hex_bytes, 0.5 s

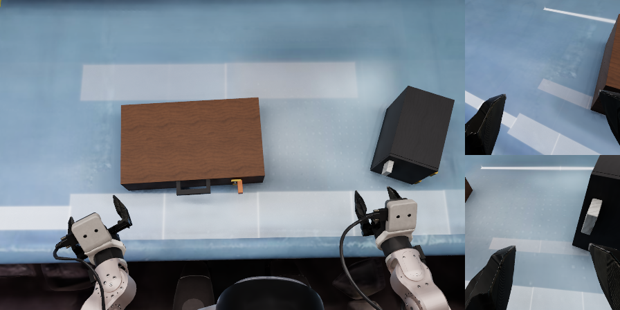R 271 837 154, -12 43 89, 99 4 12, 60. L -263 843 121, -41 47 78, 88 -1 47, 83. Camera 940, 0 96 27, 100 0 0

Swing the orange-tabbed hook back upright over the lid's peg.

80885B7F07BB80582546D800800800800800800000
